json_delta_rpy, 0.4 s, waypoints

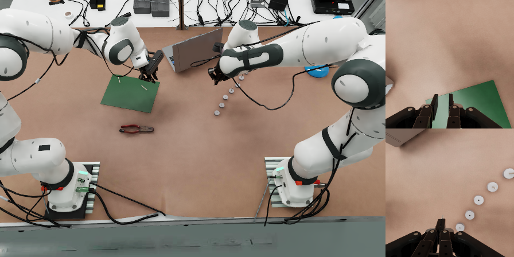R 426 -175 173, 0 20 -98, 0 -98 -20, 3. L 477 141 131, -8 -26 -96, -86 50 -7, 22. Camera -222 -25 1076, 40 -3 -91, -3 -100 2

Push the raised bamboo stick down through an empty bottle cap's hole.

{"right": {"position": {"x": 8.3, "y": -68.7, "z": -76.7}, "rotation": {"roll": -11.8, "pitch": 0.6, "yaw": -0.7}, "grip": 0.00}, "left": {"position": {"x": 44.6, "y": 84.6, "z": -69.4}, "rotation": {"roll": 15.0, "pitch": -4.0, "yaw": -13.5}, "grip": 0.23}}
